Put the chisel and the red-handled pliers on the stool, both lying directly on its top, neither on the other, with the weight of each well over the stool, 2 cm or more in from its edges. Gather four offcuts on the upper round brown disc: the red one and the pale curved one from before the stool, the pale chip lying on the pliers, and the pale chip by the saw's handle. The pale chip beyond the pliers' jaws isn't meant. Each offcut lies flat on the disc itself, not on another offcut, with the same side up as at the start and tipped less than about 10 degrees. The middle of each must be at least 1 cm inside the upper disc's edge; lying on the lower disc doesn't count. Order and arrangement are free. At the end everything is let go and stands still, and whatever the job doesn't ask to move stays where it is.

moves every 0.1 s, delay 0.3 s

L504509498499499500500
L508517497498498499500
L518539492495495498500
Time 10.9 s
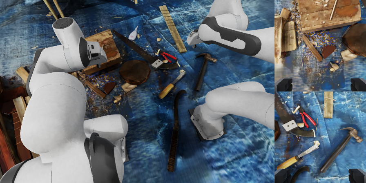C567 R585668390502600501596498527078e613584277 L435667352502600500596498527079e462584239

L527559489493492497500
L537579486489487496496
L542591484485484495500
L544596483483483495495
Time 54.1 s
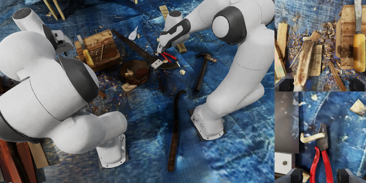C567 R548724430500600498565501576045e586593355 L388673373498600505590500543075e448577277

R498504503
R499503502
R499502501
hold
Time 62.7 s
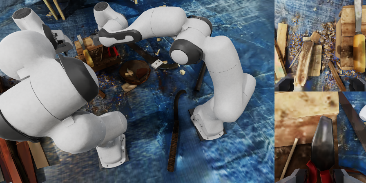C567 R450702419499600506594499533034e548617353 L387673374498600505590500543075e448577278

R496497503
R496497502
R496497502
R496497502
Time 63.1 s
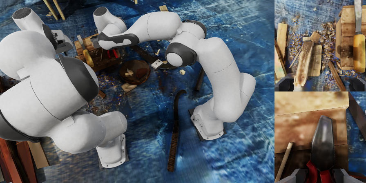C567 R450708420500600505595498532034e546623354 L387673374498600505590500543075e448577278

R496497502
R496497502
R496497502
R497497502
R498498501500499501520
R499498500500499501520
R500498499499499501515
hold
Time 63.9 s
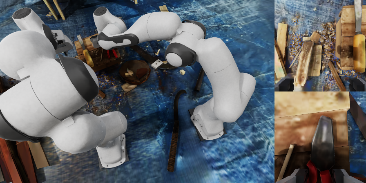C567 R449708420500600506595499532036e546623354 L387673374498600505590500543075e448577278

R502500498
R502500498
R502500498
R502500498
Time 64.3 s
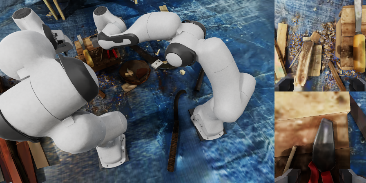C567 R448707421499600506595499532052e545623354 L387673374498600505590500543075e448577278

R502500498
R501500498
R501500497
R501501497
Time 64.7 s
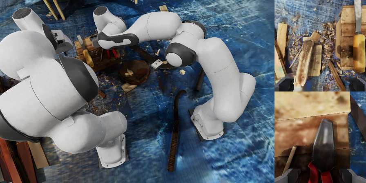C567 R448707421499600506594499533052e546623354 L388673374498600505590500543075e448577278

R501501497
R501501498
R501500498
hold
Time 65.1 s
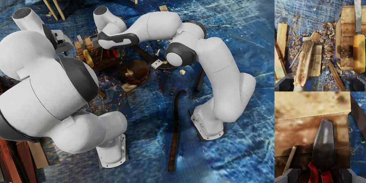C567 R448707421498600506594500533052e546623355 L388673374498600505590500543075e448577278

hold
hold
hold
hold
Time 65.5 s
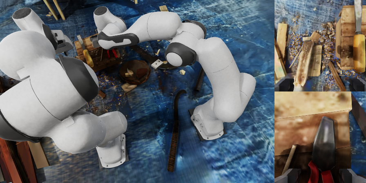C567 R448708420498600505595500533052e546623355 L388673374498600505590500543075e448577278

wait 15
R500491501
R500481501
R506462501500498500500
R511446501500496500500
R538451500500487499500
R563463497500480499500
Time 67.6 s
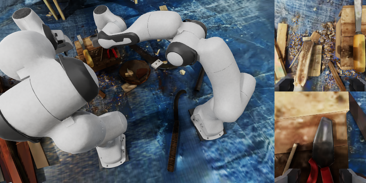C567 R449705420499600505594500533052e547621354 L388673374498600505590500543075e448577278

R584482494499472499500
R595494491499467499500
R598500488499461500500
R596502486500458500500
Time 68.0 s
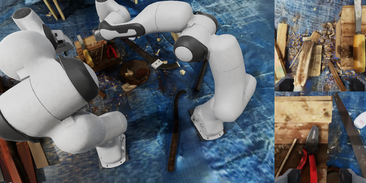C567 R458691422499600505589498546052e554610352 L388673374498600505590500543075e448577278

R593503486500456501496
R590504486500454501500
R587512488501453501500
R583519490501453501500
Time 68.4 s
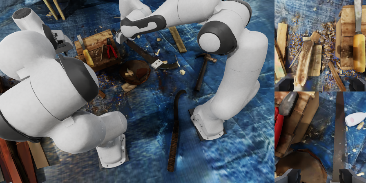C567 R488691422500600502563498578051e571595348 L388673374498600505590500543075e448577278

R577531492501454501500
R572541493501455501500
R567547495501458502500
R564550496501460502500
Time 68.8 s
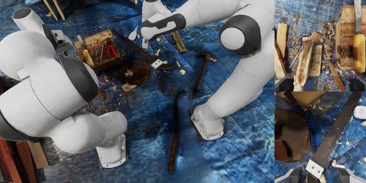C567 R517695420501600499518500598047e584586342 L388673374498600505590500543075e448577278

R557546498502467502500
R551543501502472501500
R537534504502480501500
R525529507503485500500
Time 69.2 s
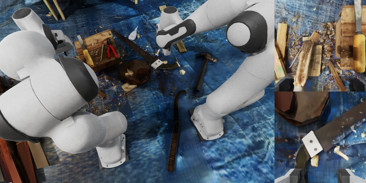C567 R541710417501600498474502597047e589585342 L388673374498600505590500543075e448577278

R510520510503490500500
R499514511503493500500
R494509512503495500500
R492507513503496500500
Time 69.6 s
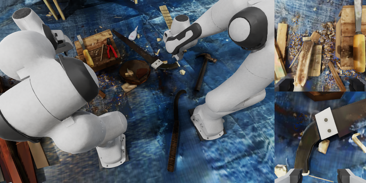C567 R555719415501600498457502590047e592585344 L388673374498600505590500543075e448577278

R492507513503497500500
R492507513503497500500
R493507511
R494506510
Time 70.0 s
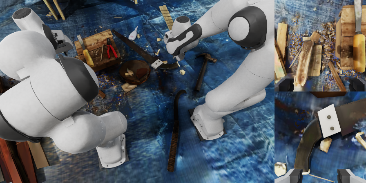C567 R556720415501600498454502589047e593585345 L388673374498600505590500543075e448577278

R495504508
R497502505
R499500502
R500498500
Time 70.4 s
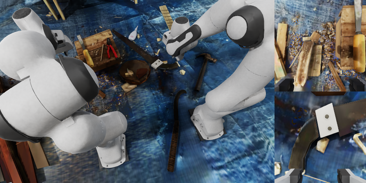C567 R555722417501600500451500587047e592586347 L388673374498600505590500543075e448577278

R501497499
R501497498
R501497498
R501497498
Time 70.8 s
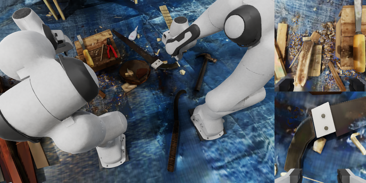C567 R554722418501600500452500588047e592587348 L388673374498600505590500543075e448577278

R501497498
R501497498
R501497498
R501497498
R501497498
R501497498
R501497498
R501498498
R502498498
R502499497
R502500497
R501500497
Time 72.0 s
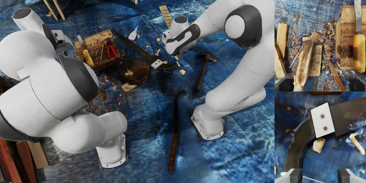C567 R554722418500600501452500588047e592587348 L388673374498600505590500543075e448577278

R501500498
hold
hold
hold
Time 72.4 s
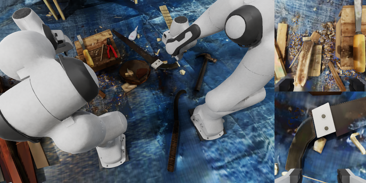C567 R554722418501600500452500588047e592587348 L388673374498600505590500543075e448577278

hold
R496507500500493500516
R493513500500486500516
R489522499499472501508
R487531500499461501500
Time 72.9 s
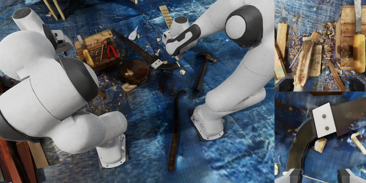C567 R554722417501600500452500588051e592587348 L388673374498600505590500543075e448577278

R488539503499456502500
R489545505499455502500
R491543508499465503500
R491538510499474503500
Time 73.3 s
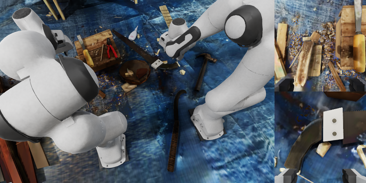C567 R552724415503600501430501572061e592588349 L388673374498600505590500543075e448577278

R491530512499485503500
R491524513500491503500
R492519512500495503500
R493515512500496503500
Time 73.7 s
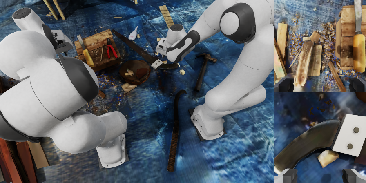C567 R552732414503600500411502545061e591591355 L388673374498600505590500543075e448577278

R494514511500497503500
R494514511500497503500
R494514511500497503500
R494514511500497502500
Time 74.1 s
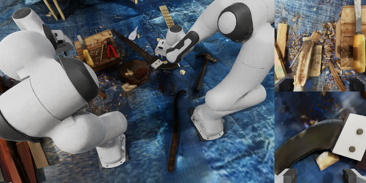C567 R551734414502600500409502541061e591593357 L388673374498600505590500543075e448577278

R495517508
R496520505
R498520501
R499519499
